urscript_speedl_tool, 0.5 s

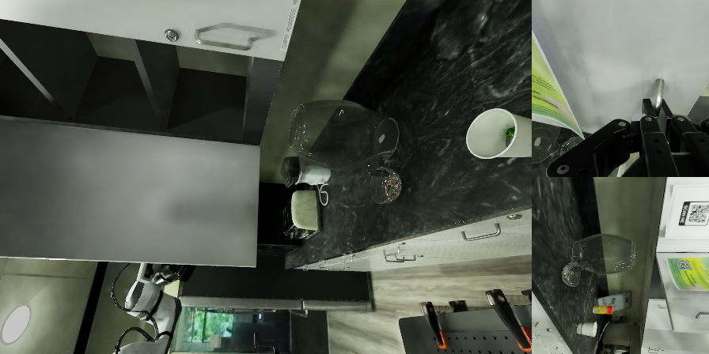R -777 -72 215, 82 57 10, 11 2 -99, 10. Camera 552, -83 13 53, 16 99 0

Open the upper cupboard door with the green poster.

speedl(in_tool([-0.008, -0.004, -0.012, -0.02, -0.01, 0.00]), a=5)
rq_move(255)
